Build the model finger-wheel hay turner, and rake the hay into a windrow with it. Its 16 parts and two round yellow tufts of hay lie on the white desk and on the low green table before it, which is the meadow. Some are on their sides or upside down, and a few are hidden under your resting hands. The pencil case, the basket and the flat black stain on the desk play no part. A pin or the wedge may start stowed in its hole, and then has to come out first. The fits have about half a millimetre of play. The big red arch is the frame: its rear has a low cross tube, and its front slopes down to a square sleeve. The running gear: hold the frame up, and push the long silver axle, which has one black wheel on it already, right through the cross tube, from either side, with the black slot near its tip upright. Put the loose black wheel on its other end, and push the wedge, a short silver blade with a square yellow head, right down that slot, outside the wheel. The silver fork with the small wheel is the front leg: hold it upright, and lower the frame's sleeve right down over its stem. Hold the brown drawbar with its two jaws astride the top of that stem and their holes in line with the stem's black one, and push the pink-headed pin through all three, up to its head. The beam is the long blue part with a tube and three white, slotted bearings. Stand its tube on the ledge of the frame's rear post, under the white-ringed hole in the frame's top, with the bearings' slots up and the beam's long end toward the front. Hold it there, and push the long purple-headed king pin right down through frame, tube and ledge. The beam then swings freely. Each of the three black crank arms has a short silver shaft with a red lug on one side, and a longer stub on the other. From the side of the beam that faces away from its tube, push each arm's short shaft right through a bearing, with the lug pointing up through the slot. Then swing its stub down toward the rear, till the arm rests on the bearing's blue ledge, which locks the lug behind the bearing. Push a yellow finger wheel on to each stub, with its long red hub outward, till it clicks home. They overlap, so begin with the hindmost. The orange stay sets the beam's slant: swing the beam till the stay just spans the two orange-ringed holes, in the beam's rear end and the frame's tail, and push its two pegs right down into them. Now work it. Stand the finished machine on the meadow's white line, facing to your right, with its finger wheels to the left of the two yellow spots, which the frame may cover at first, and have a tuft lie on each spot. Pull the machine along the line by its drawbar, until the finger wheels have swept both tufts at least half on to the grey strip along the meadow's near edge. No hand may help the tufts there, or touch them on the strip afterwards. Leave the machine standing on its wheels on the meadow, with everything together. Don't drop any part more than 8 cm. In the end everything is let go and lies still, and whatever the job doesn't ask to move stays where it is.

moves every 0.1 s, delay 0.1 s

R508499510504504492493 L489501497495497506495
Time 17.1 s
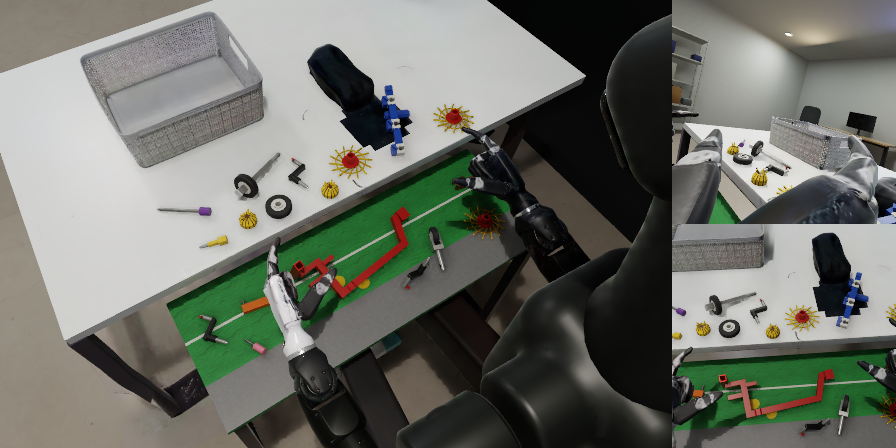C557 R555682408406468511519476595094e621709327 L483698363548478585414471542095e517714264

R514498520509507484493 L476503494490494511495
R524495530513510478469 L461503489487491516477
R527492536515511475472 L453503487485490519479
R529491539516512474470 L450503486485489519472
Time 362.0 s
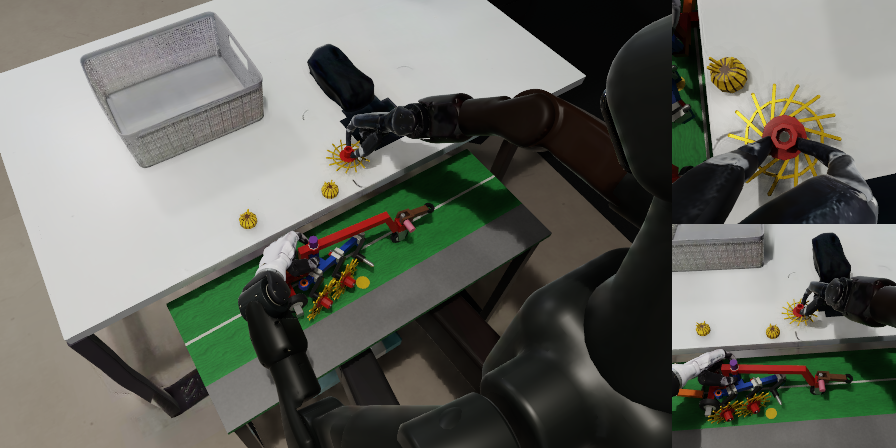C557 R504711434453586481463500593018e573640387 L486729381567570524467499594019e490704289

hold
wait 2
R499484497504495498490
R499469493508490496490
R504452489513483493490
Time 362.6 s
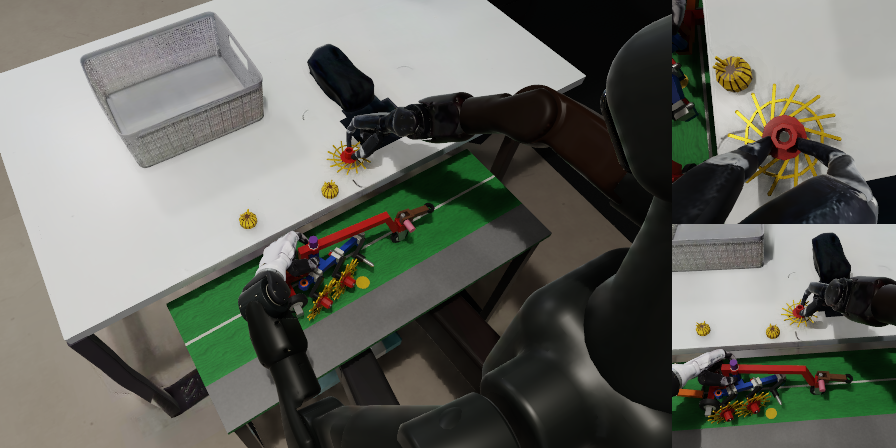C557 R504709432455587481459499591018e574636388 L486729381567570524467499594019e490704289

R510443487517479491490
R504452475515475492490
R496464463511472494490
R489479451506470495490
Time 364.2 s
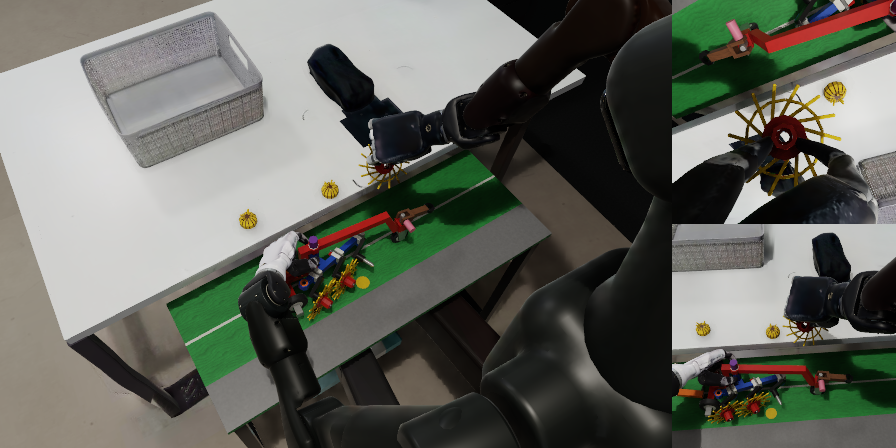C557 R521683402487592538402495480018e578592383 L486729381567570524467499594019e490704289

R499508479507481492490
R495502489502494498490
R502501500
R501501500
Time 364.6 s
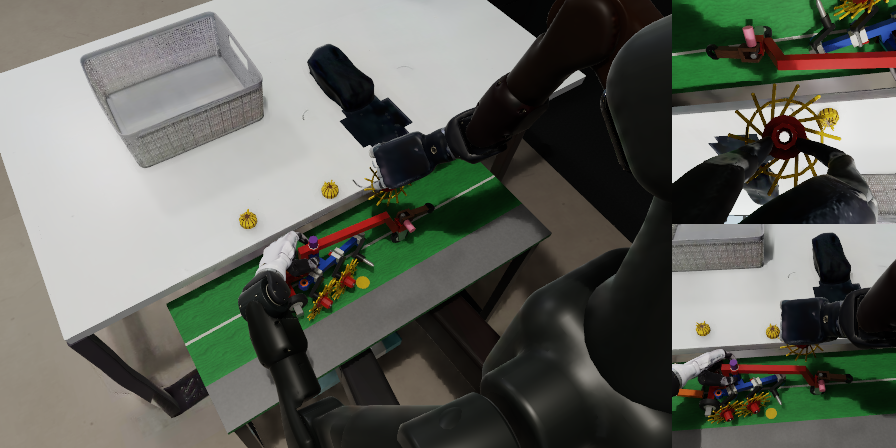C557 R522686395486589542408504461018e572591378 L486729381567570524467499594019e490704289

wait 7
R500501499499499500490e501501501
R500504494498498500490e501503503
R500509488497496499490e502507505
R499514480495493499490e502511508
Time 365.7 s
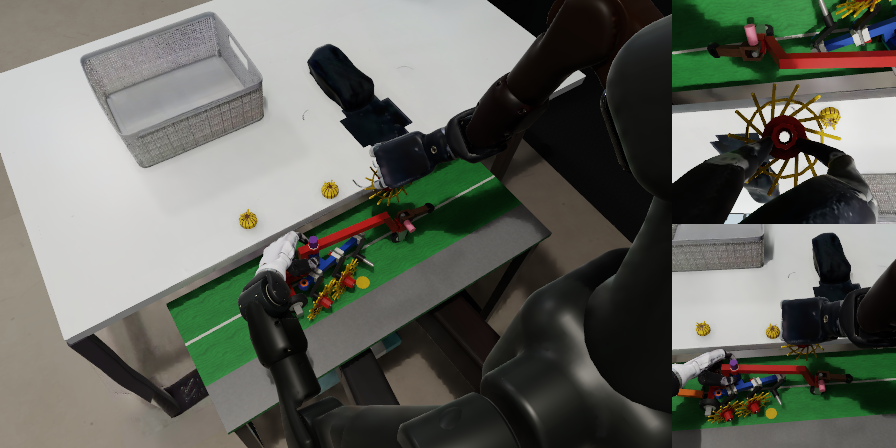C557 R521687394486589542409505460018e572591379 L486729381567570524467499594019e490704289

R499519475493491499490e503516510
R500522470491490498490e504520512
R502524465490489498490e505523514
R503524462490488499490e507526516
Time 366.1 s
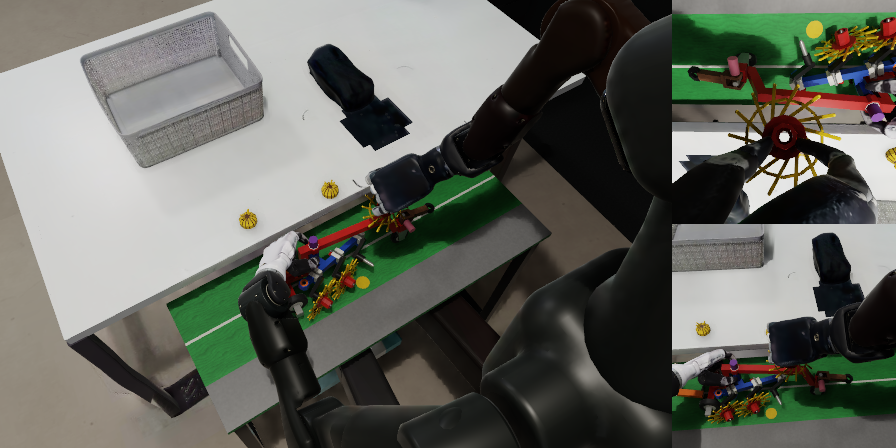C557 R520693383482593532416502446018e572597382 L486729381567570524467499594019e490704289

R504525459489486500490e508530516
R506524457488485500490e509533517
R507523456489485501490e511536517
R507520457490485502490e513539516
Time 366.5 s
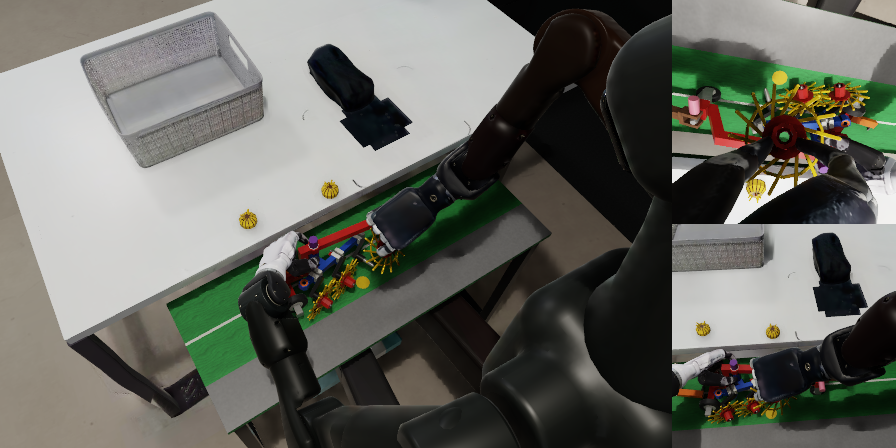C557 R520700366475596515430493429018e575607387 L486729381567570524467499594019e490704289

R509519458490485503490e514541515
R509518460492485504490e516544513
R508516463493486506490e518546512
R508515467494487507490e519547510
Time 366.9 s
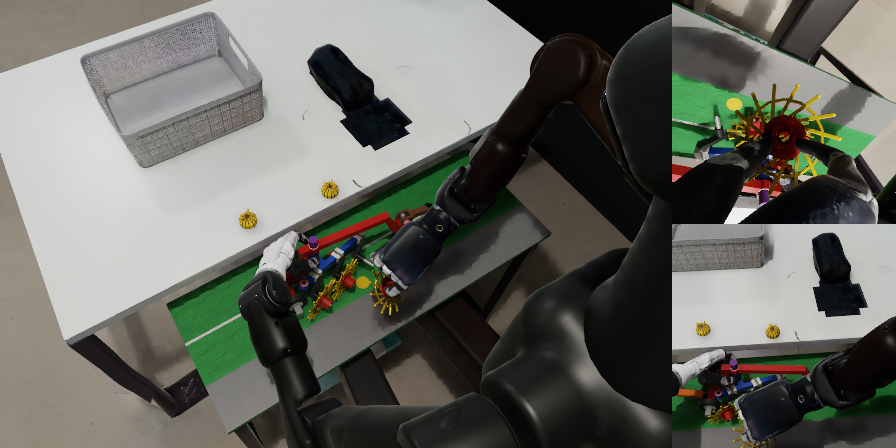C557 R521705348466594499451482415018e579622392 L486729381567570524467499594019e490704289

R508515472496488508490e521548507
R506514477498490509490e523548505
R505515482500492510490e525549502
R504516487502494510490e526549500
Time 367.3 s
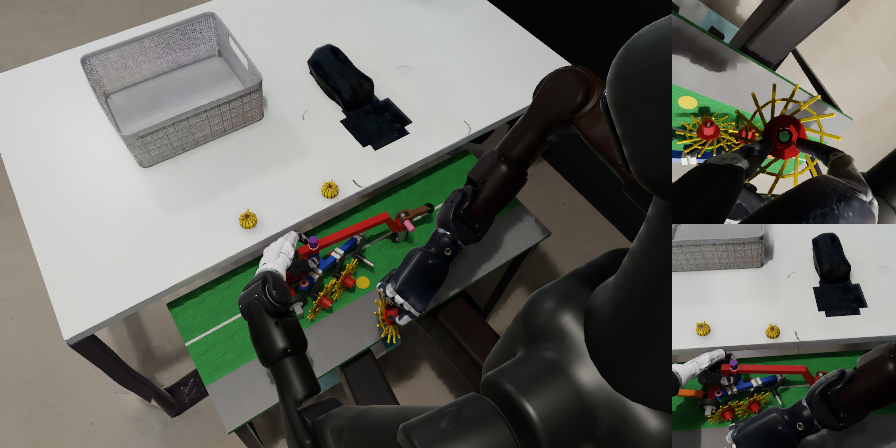C557 R521708337451587490474475407018e587640394 L486729381567570524467499594019e490704289

R503517492503497510490e527548497
R502517498504499510490e529546494
R502518504506501510490e530545492
R501519510508504509490e530543489
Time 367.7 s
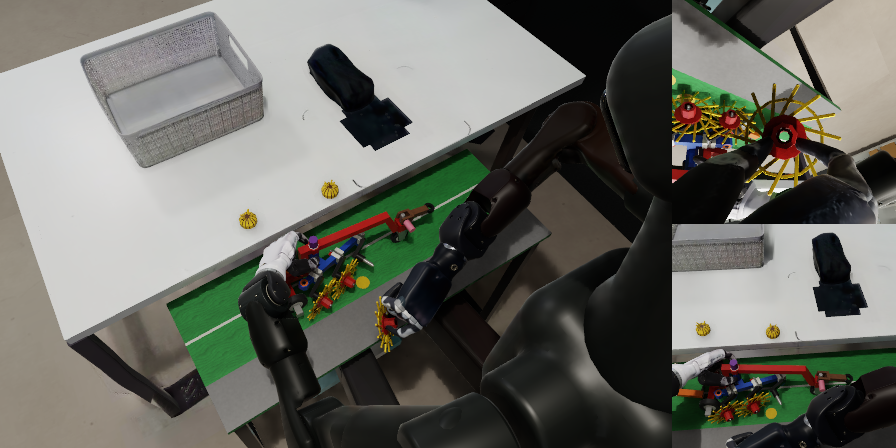C557 R520711336438578495483480404018e595655393 L486729381567570524467499594019e490704289

R502521514509506507490e530541487
R503522518510507507490e530539485
R505522521510508506490e530536483
R507523525510510504490e530533482
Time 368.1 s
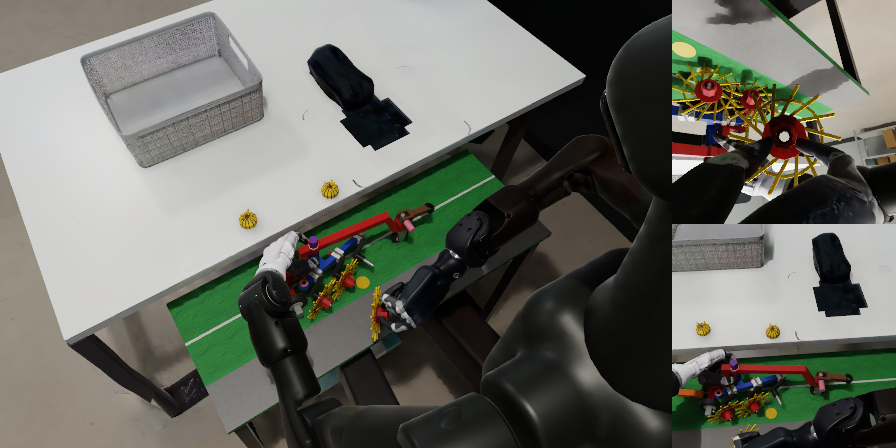C557 R517716343427567512479494402018e605669388 L486729381567570524467499594019e490704289

R509523528511511502490e528530481
R511523529511511501490e527527481
R513522528510511501490e526525481
R516521528510512499490e525522481
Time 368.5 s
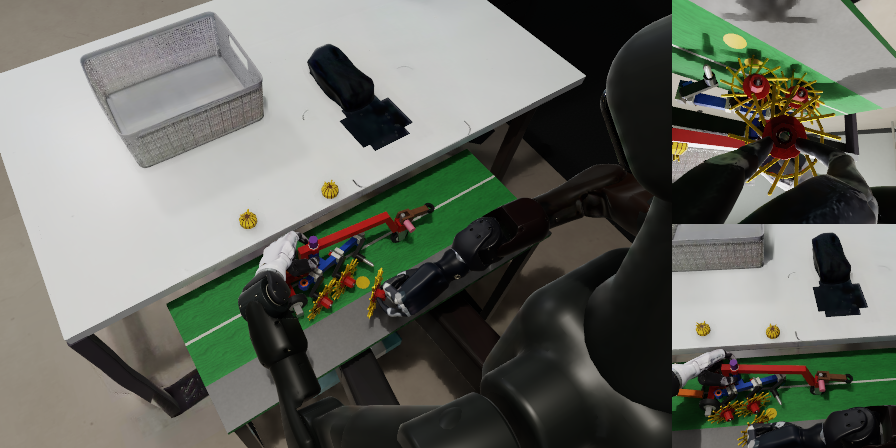C557 R518721356426558533466510407018e615679382 L486729381567570524467499594019e490704289

R518520527509511498490e523519482
R518518525508510498490e521516483
R518517522508509498490e518513485
R517515518507508498490e516511487
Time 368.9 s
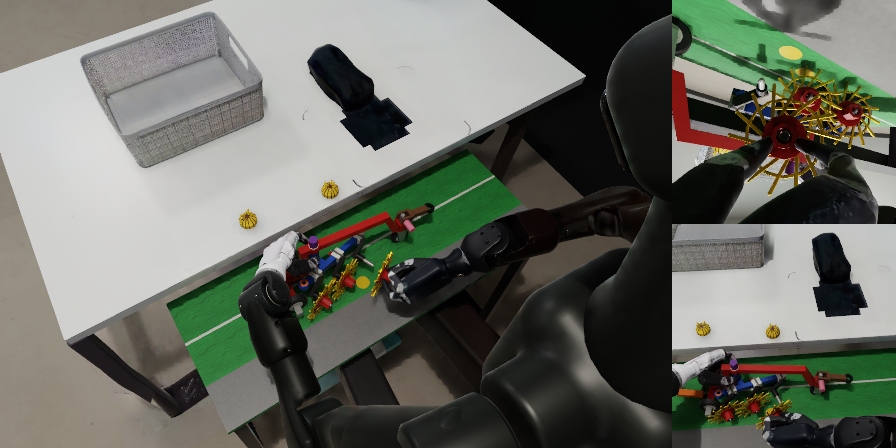C557 R522726367431551552453523415018e622685376 L486729381567570524467499594019e490704289

R515512515505506498490e513508489
R512510512503505498490e510506492
R509508507502503498490e506503495
R506505503e504502497
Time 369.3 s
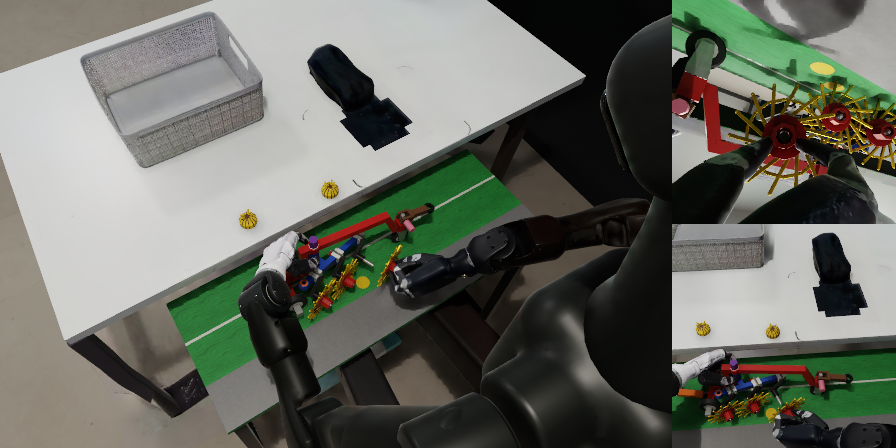C557 R526729372436548560447529420018e626688373 L486729381567570524467499594019e490704289

R503502503
R503502503
R502502502
R502501502
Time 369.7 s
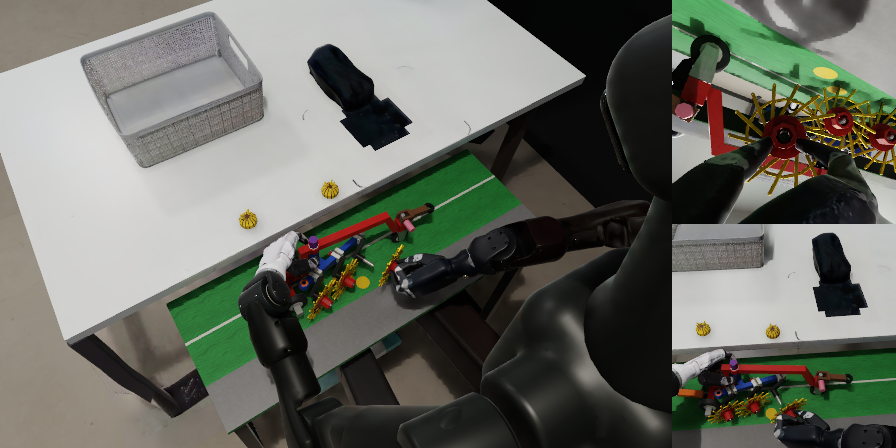C557 R527730373437548561446530421018e626689372 L486729381567570524467499594019e490704289

R502501501
hold
hold
hold
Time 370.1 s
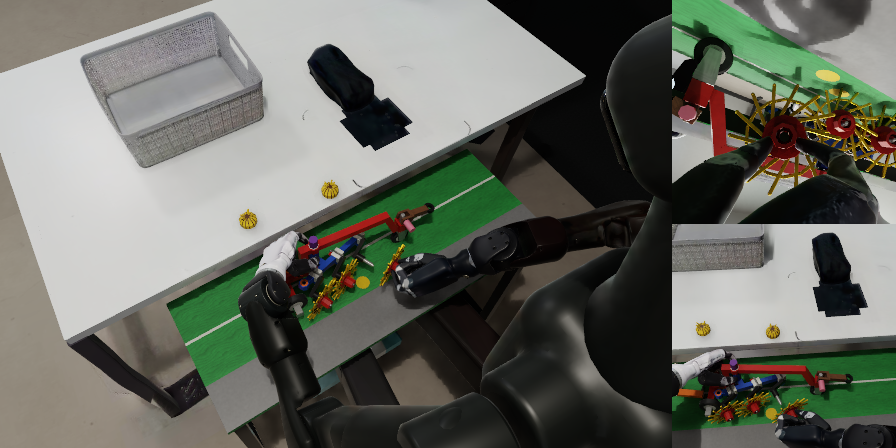C557 R527730373437548561446530421018e626689372 L486729381567570524467499594019e490704289

hold
R497510500499502499490
R495518501499503498490
R495518499499503498490e488500502
R490511498e485495508
R487504505
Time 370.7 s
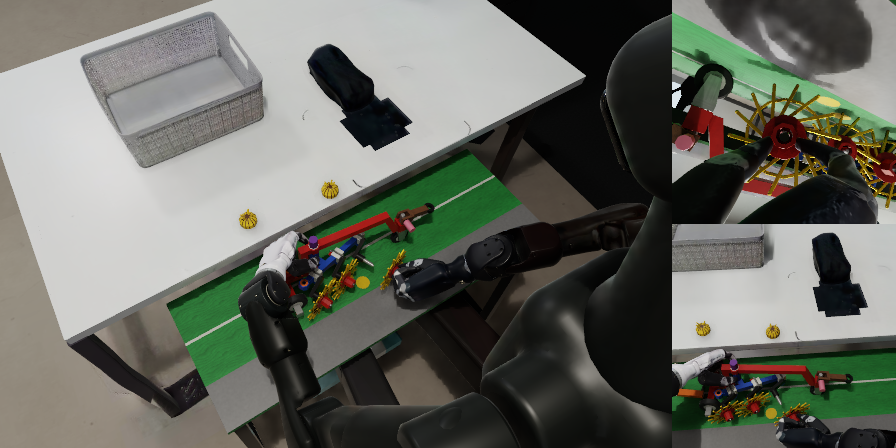C557 R528739373442552562445531422018e624689372 L486729381567570524467499594019e490704289

R486499511
R490501505
R492501501e488490511
R492500501e487488513
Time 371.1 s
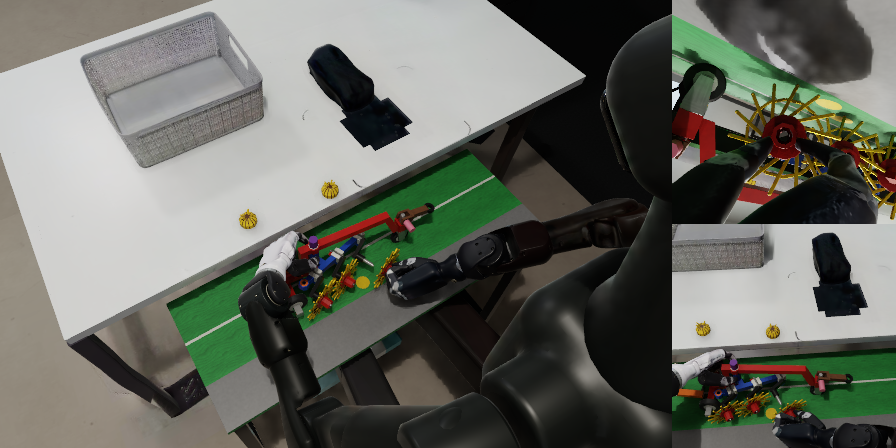C557 R525740376442551564444531424018e621688373 L486729381567570524467499594019e490704289

R491498507
R491500508
R492501503
R495501499
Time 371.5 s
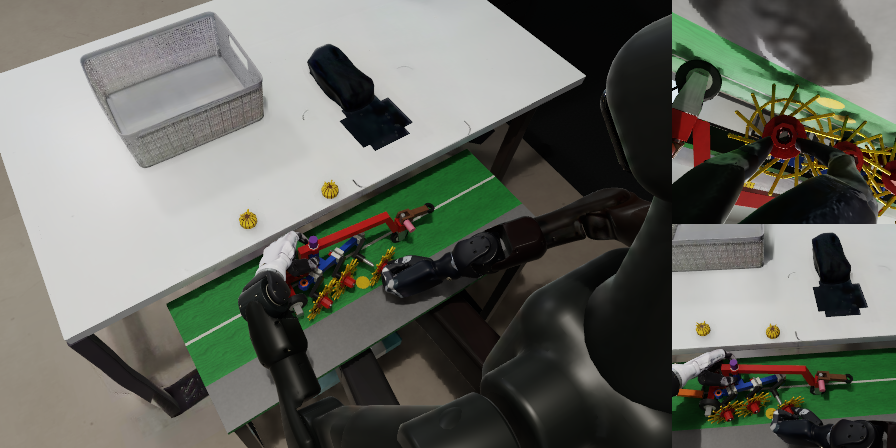C557 R523740378442550564444532424018e617686376 L486729381567570524467499594019e490704289

R498500498e495496504
R499500498e496496504
hold
hold
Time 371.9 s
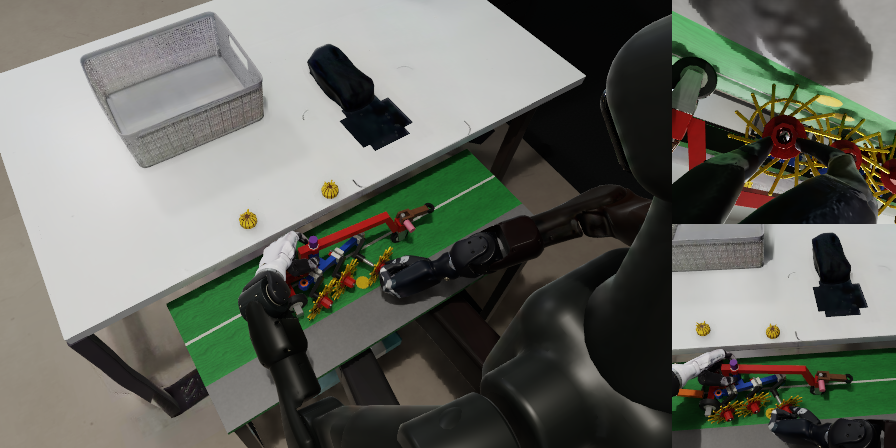C557 R522740378441550564444531423018e616685377 L486729381567570524467499594019e490704289

hold
R497501499500501501490
R494503498501500502490
R495503498
R497502498
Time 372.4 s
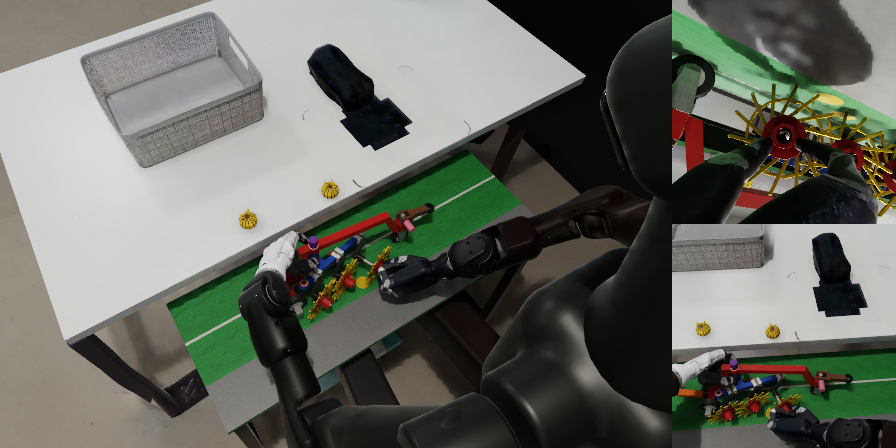C557 R520740378441548565443531424018e615685376 L486729381567570524467499594019e490704289

R497502499
R496501501
R495501502
R494501503
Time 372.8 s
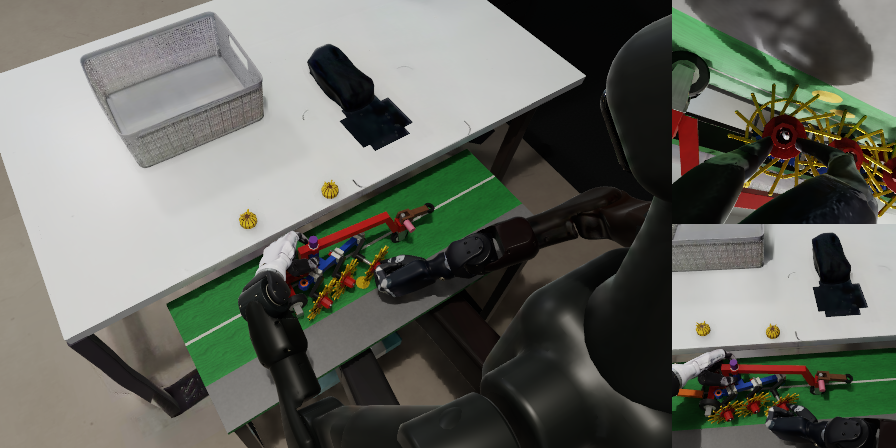C557 R519740378440548564443531424018e614685376 L486729381567570524467499594019e490704289

R495501503e491495505
R495501503e491494505
R496501503
R498501502
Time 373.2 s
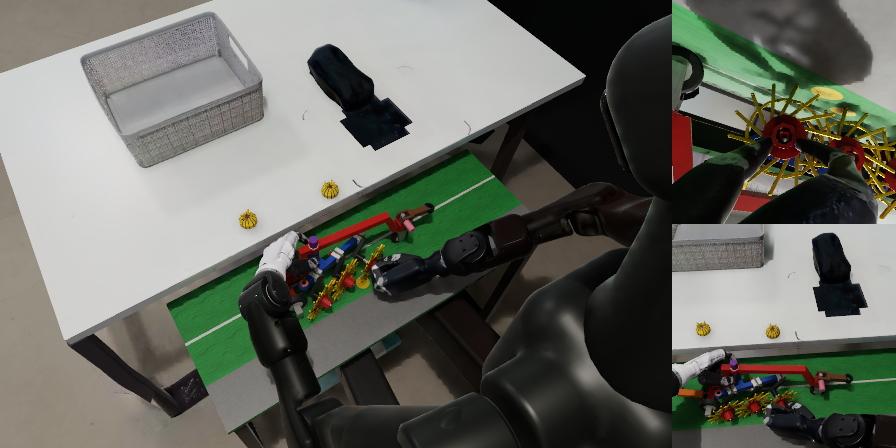C557 R517740379440548564443530424018e611684377 L486729381567570524467499594019e490704289

hold
R501502501
R501502500
R501502500
hold
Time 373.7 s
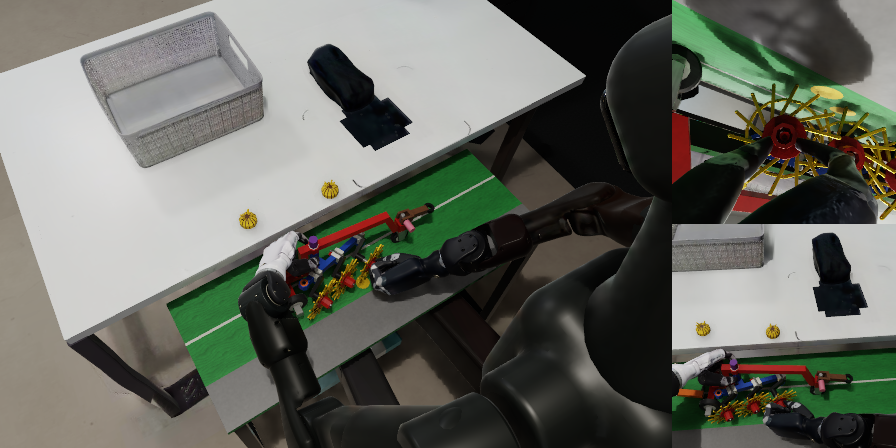C557 R517740379440548564443531423018e611684378 L486729381567570524467499594019e490704289

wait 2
R497500502498502498490
R493499504496503495490
R492499505498501496490
R492500506
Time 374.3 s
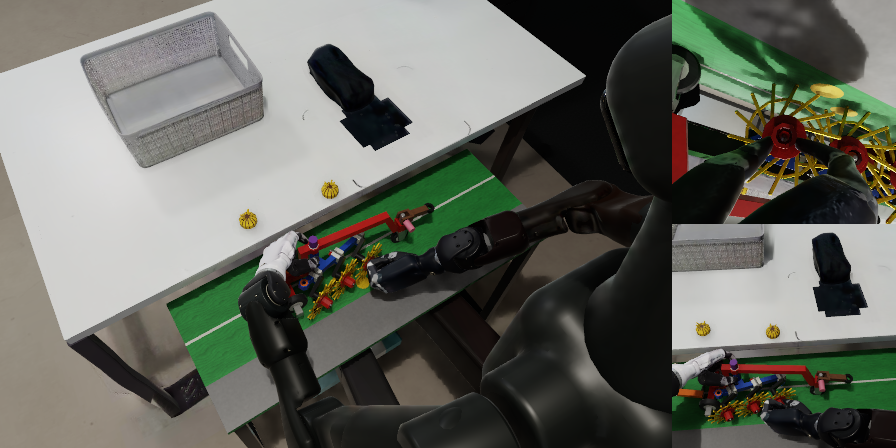C557 R515740380443553563443530424018e609683378 L485729381567570525467499594019e490704289

R495500505
R495500505 L503499499
R494500506e491495503 L504500499
R495501505e491494504 L504500499
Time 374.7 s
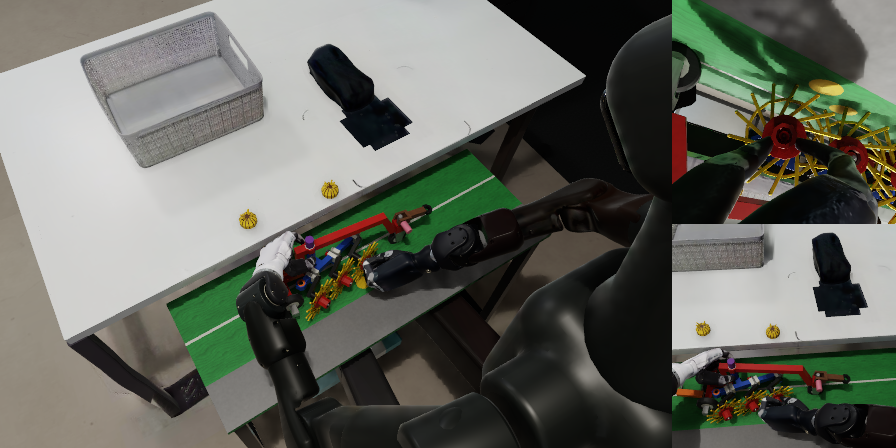C557 R514740381443553562444530423018e607682378 L484729381566571525465499594019e490704289

R494500507 L505500500
R493500509 L506500500
R494501508 L507500500
R497501506 L509500500501503498490
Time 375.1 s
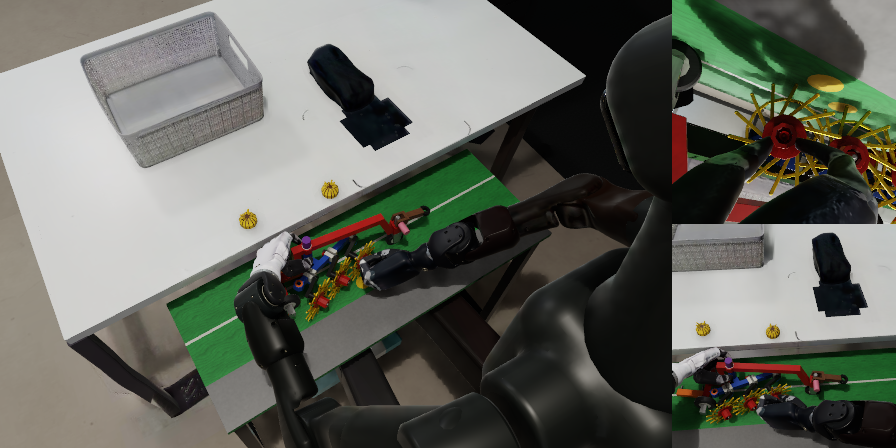C557 R512740381442553562444529422018e604681379 L482729380565571526464499593019e489704289

R499501506 L511500500501503498490
R499502505 L511500500500503498490
R499502505 L511500501500503498490
R499502505 L511500501500503498490
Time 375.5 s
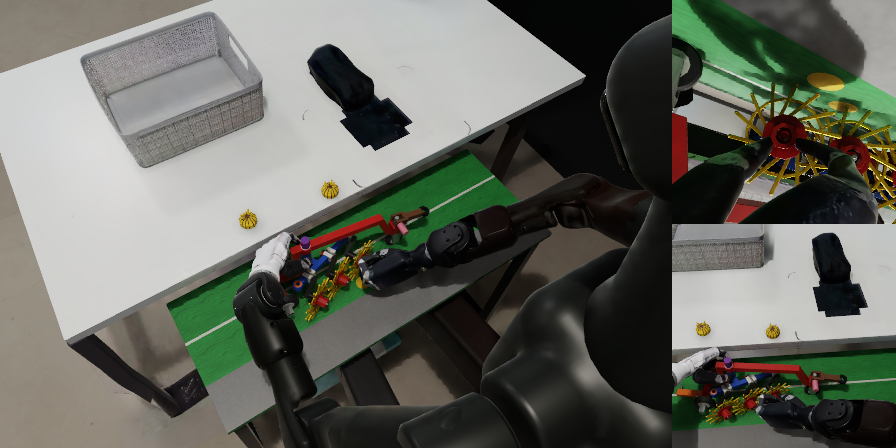C557 R511740382442553562444529422017e604681379 L482729380565571526464499593019e489704289

R500502505 L511500500500503498490
R500501505 L512500500500503498490
R500501505 L512500500500503498490
R500502505 L511500500500503498490
R500502505 L511500500500503498490
R500501505 L512500500500503498490
R500501505 L512500500500503498490
R500501505 L512500500500503498490
R499501505 L511500500500503498490
R498501504500503500490 L512500500500503498490
R497501503500503499490 L512500500500503498490
R496501502500503499490 L512500500500503498490
R497500502501499501490 L512500500500503498490
R498501502502496504490 L513500500500503498490
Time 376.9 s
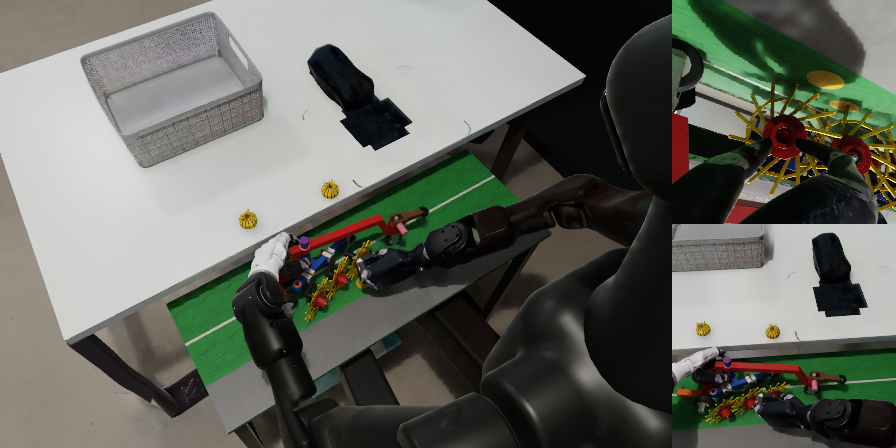C557 R511740382443554562443529423017e603681379 L481729380565571526463499593019e489704289

R498501502503493505490 L513500501500503498490
R499501502504493505490 L513500500501504498490
R499500502501497500490 L514500500501504498490
R499500501498500496490 L514500501500503498490
